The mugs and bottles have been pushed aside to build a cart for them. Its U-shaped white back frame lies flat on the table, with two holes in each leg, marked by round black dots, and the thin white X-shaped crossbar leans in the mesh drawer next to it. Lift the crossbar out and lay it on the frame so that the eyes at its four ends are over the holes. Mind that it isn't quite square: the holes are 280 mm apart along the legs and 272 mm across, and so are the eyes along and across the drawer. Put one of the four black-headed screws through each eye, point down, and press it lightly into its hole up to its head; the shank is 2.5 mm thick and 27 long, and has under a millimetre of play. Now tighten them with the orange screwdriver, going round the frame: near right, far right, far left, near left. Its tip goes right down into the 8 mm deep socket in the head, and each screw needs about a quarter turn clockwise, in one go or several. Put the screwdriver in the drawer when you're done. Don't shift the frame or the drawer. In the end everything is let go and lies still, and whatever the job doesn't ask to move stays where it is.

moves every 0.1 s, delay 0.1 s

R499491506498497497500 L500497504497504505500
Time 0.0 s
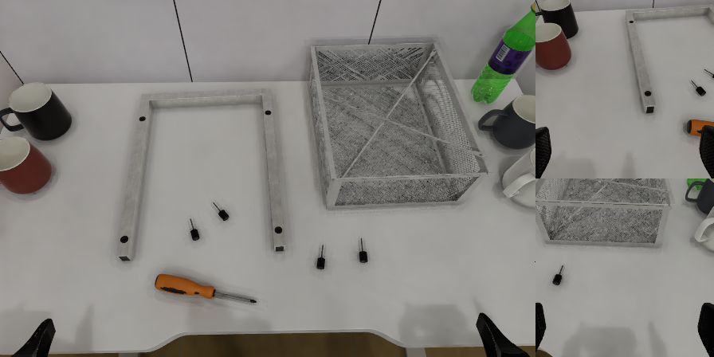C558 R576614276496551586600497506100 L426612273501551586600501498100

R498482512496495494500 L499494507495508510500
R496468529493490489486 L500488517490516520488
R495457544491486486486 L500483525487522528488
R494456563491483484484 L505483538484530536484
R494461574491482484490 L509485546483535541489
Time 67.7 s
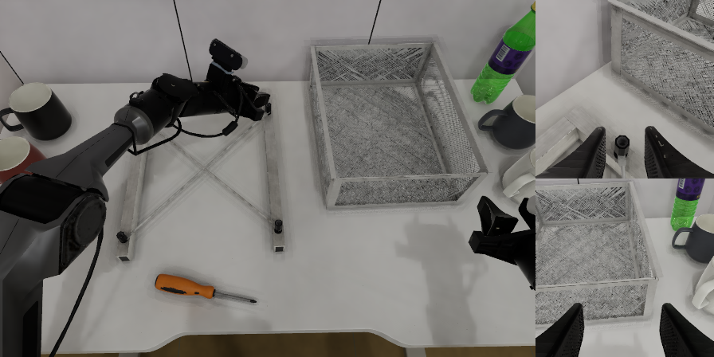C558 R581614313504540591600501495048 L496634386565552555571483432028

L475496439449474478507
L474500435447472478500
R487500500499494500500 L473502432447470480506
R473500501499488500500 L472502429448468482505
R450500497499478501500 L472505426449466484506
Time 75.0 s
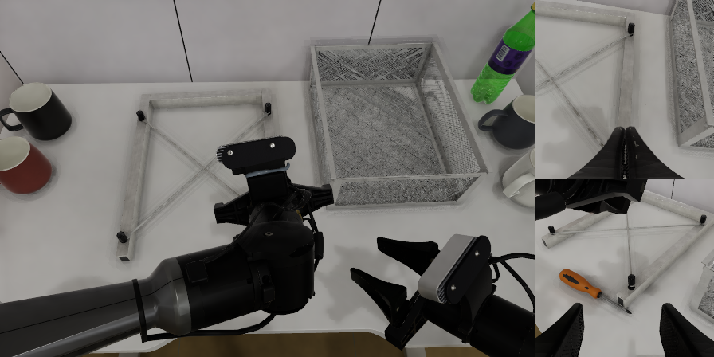C558 R531614293433541562569504572048 L502614322498564577598488513000

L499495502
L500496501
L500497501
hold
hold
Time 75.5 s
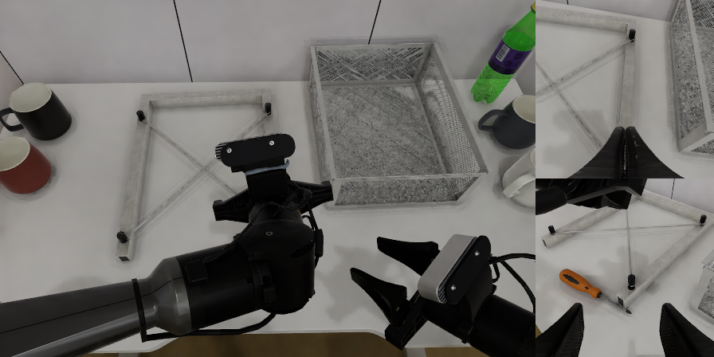C558 R531614293433541562569504572048 L501613323497563578598488514000

hold
L495507499496498498514
L489514499492495497506
L480529495484491493500
L472542491477487490500
L468554481468481483514
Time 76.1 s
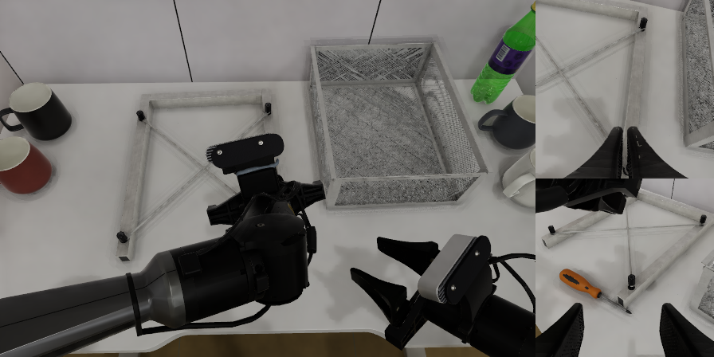C558 R531614293433541562569504572048 L496619322493572569596486524003

L467560473463476477514
L472555466461470471517
L478548463461466468511
L489534465465463466514
L496524469468460465510
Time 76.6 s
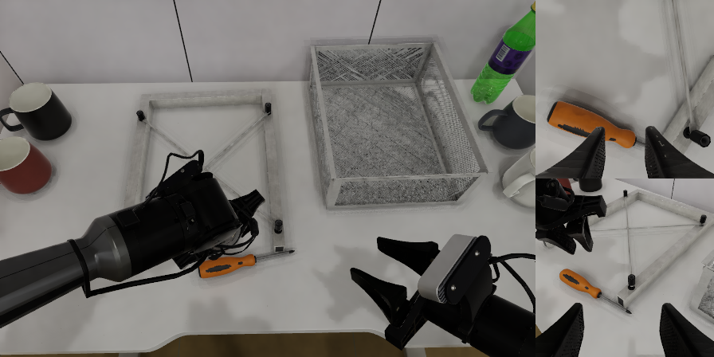C558 R531614293433541562569504572048 L482640309506597523567479571031

L502512479472457464513
L504505487475455464509
L504498498478453465513
L503493507481453467509
L502500510486462475507
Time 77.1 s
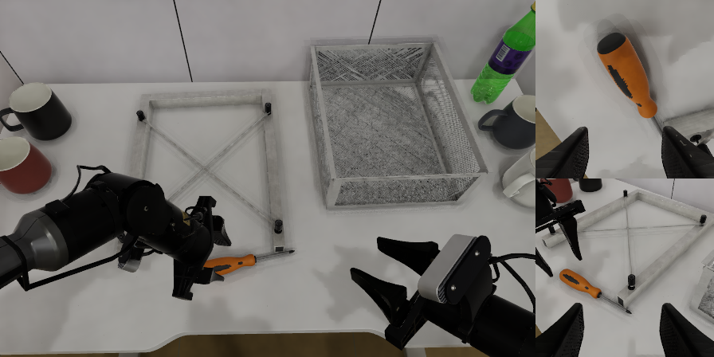C558 R531614293433541562569504572048 L482643303543590506503492600052

L501508511491471482500
L499509508496483490500
L499506506499491495500
L499503504500496497500
L499502503500497498500
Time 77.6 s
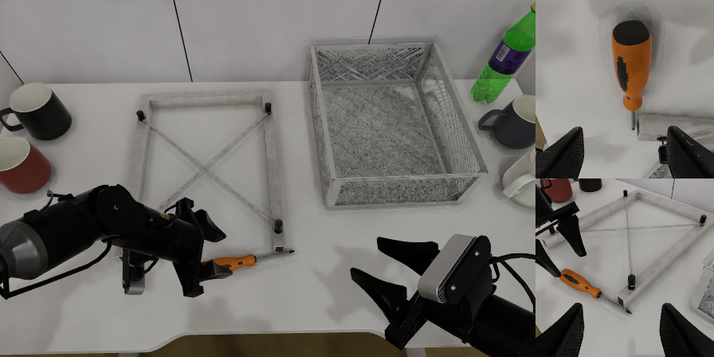C558 R531614293433541562569504572048 L483644305554583511480501598055

L498503503500497499500
L498503502
L499503502
L500502501
L500501501
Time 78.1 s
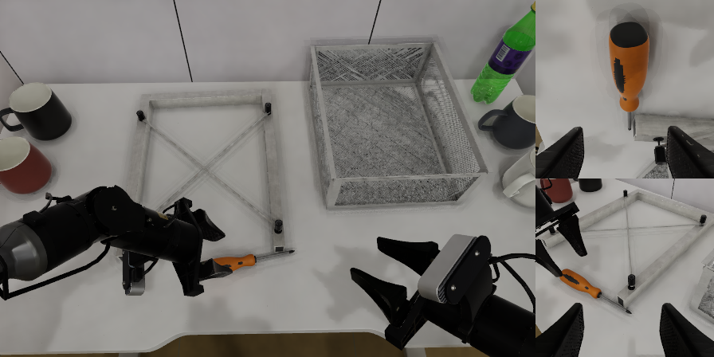C558 R531614293433541562569504572048 L483644306555583512477501597055

hold
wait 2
L500515501500501500495
L501529501500501500495
L501536501500502500493
L501535502
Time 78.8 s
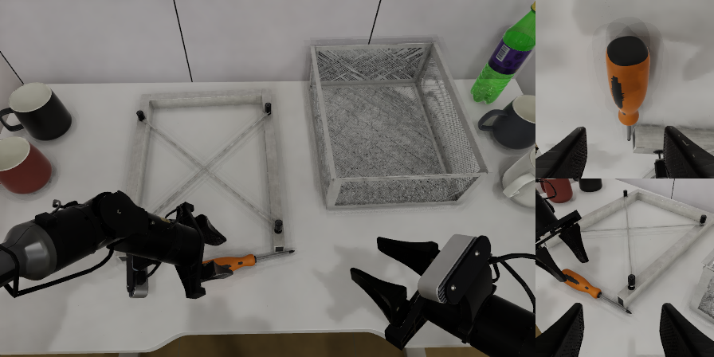C558 R531614293433541562569504572048 L483652306555583511478501598048

L501526502
L500519501
L500510501500500500491
L500505500500500500491
L500502500500500500495
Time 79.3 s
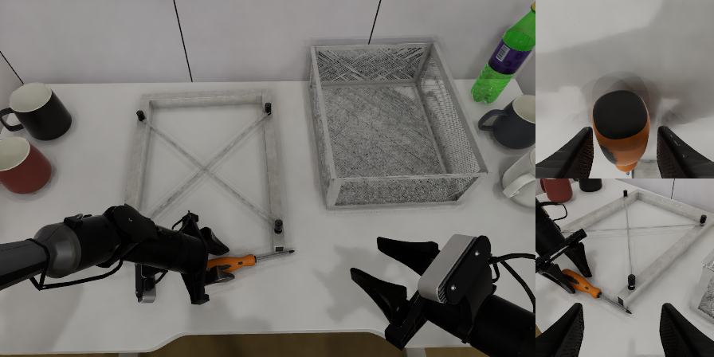C558 R531614293433541562569504572048 L483659307555583512478500598038

hold
hold
hold
L500501499499500500463
L500501499499500500463
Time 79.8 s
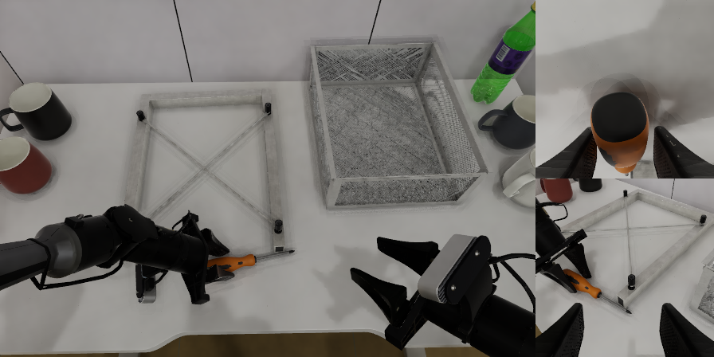C558 R531614293433541562569504572048 L483659307555583512478500598028

L500500499500500500472
L500500499500500500472
L500500499500500500472
L501484498
L501469497
L501456497
L503450498
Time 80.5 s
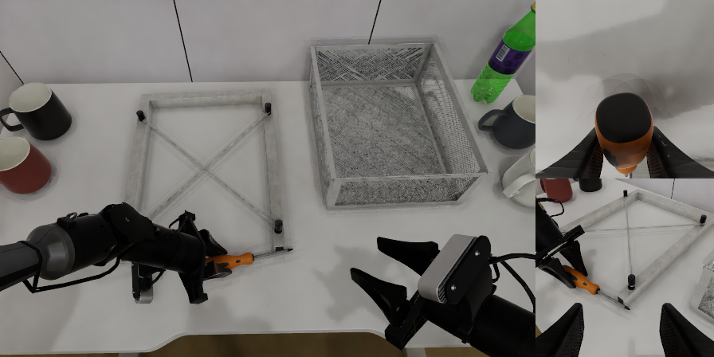C558 R531614293433541562569504572048 L482654306554583513476501597028

L503464498
L503479498
L503489498
L504491499501503499490
L504491500502503499490
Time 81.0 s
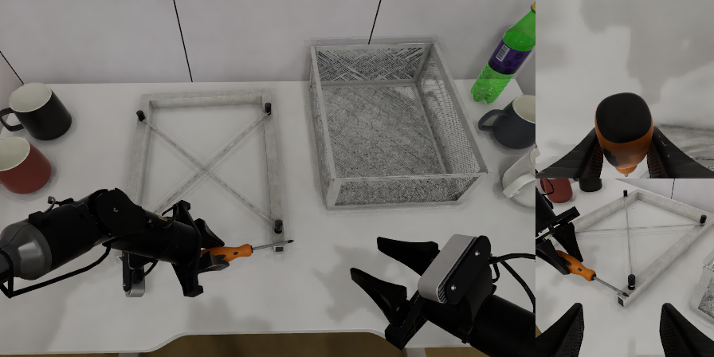C558 R531614293433541562569504572048 L482647306554583512476502597028

L504491500502502499490
L503493500
L502495500
L501498500
hold
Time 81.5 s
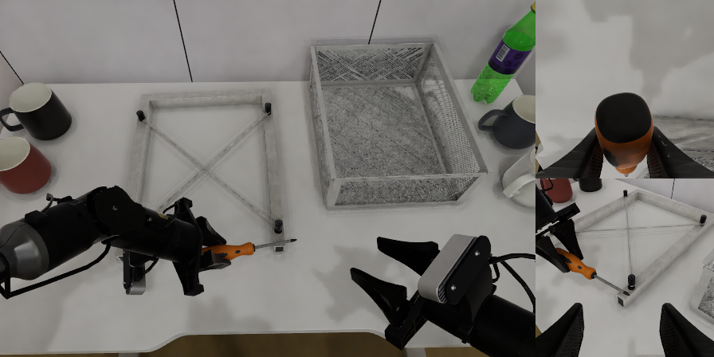C558 R531614293433541562569504572048 L483645306555583512478500598028

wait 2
L501489499502505503490
L501478497505510505490
L501478494512523514490
L500485491519533521490
L499489496524539527490
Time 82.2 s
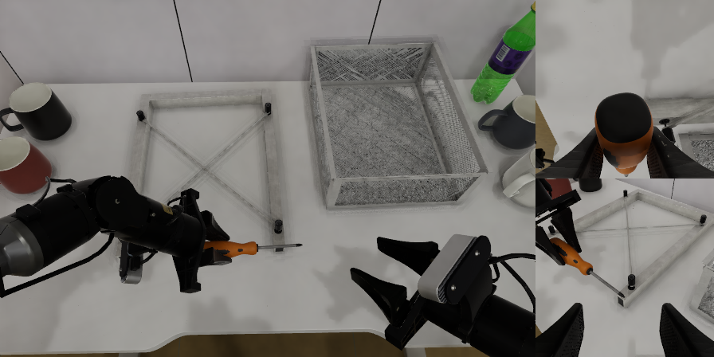C558 R531614293433541562569504572048 L484638304547588510501488599028

L496489503527541530490
L498484515530540532490
L500483523532538533490
L507478531534536535490
L513473535536534535490
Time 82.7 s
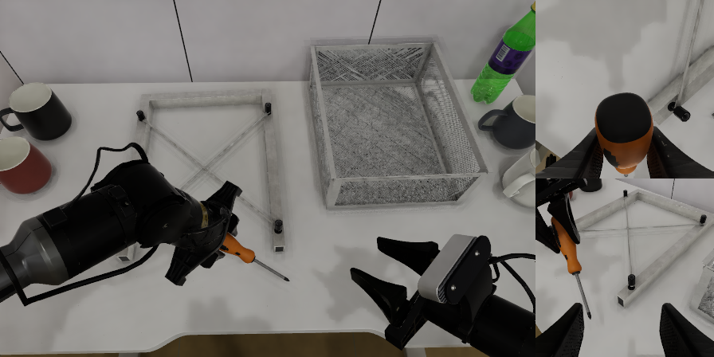C558 R531614293433541562569504572048 L485630309516594530563467570028

L522464535538531534490
L527458534539528532490
L528459527535522527490
L527462520530517522490
L520472513522512515490
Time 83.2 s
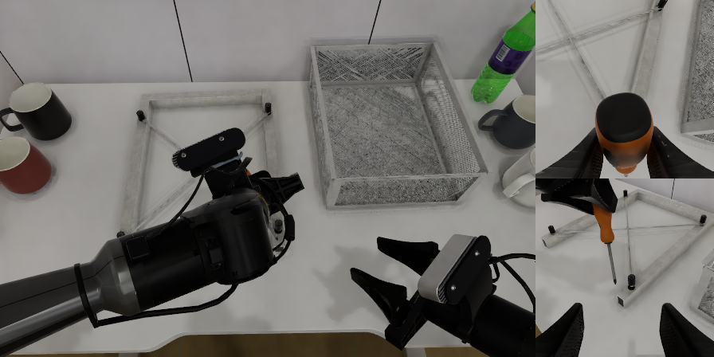C558 R531614293433541562569504572048 L496614321500572570594476524028

L515480508516508511490
L509495505509504508490
L506506504504502507490
L505513503502501506490
L504514503501501506490
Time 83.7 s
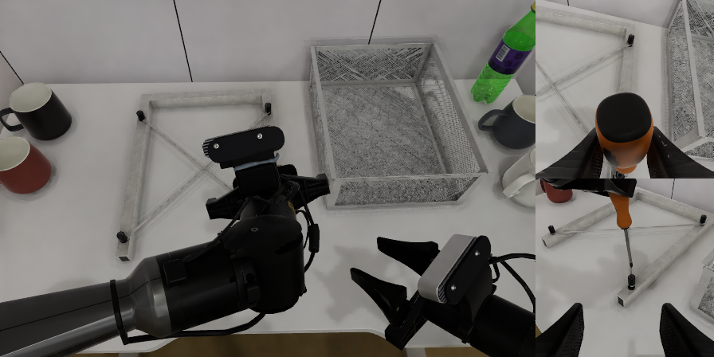C558 R531614293433541562569504572048 L501610322499563578598483515028

L503510502501501504490
L501507502501500503490
L500505502
L500505501
L500505501501501503490
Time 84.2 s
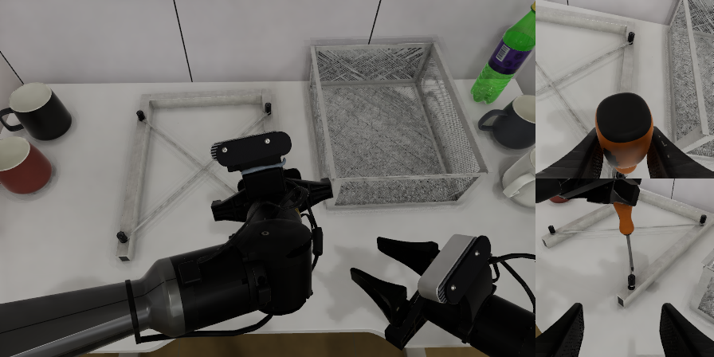C558 R531614293433541562569504572048 L501612323498562578598485515028

L500505501500501503490
L500505501
L500504501
L499502501
hold
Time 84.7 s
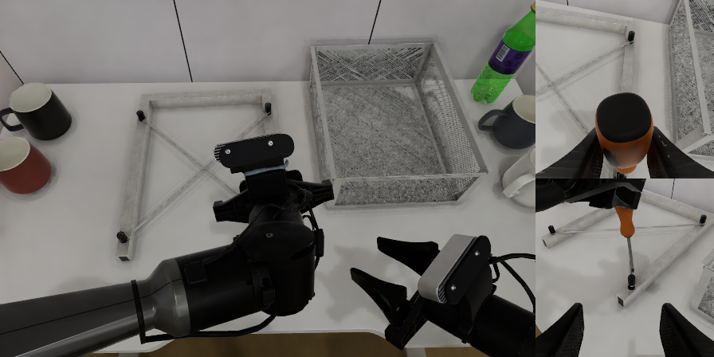C558 R531614293433541562569504572048 L502613323497562578598486514028

hold
hold
hold
L499502501500499501490
L499505501
L499507501500499502490
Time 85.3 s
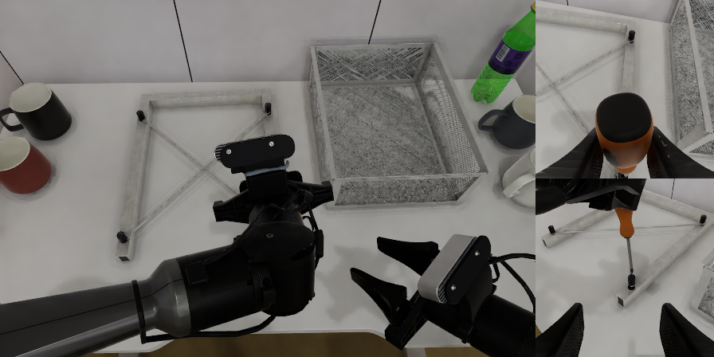C558 R531614293433541562569504572048 L502613323497562578598488514028

L500507501
L500505501
L500504501
L500502500
hold
